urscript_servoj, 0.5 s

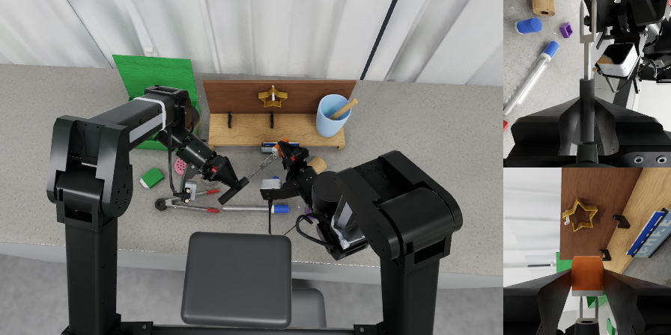R joints 22 124 29 85 -6 -95, 401 -72 154, 86 46 -24, -17 -19 -97, 34. L joints -13 139 97 -79 54 -135, 315 35 152, -48 -73 -49, -37 -34 86, 17. Camera 90 -10 814, 37 2 -93, 0 -100 -2
servoj([0.3919, 2.1710, 0.5031, 1.4791, -0.1086, -1.6655]) # right
rq_move(153) # right
servoj([-0.2300, 2.4314, 1.6929, -1.3754, 0.9394, -2.3649]) # left
rq_move(205) # left

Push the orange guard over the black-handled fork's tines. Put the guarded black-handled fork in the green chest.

servoj([0.4265, 2.1769, 0.4893, 1.4964, -0.0672, -1.6558]) # right
rq_move(194) # right
servoj([-0.2300, 2.4308, 1.6929, -1.3770, 0.9409, -2.3649]) # left
rq_move(252) # left
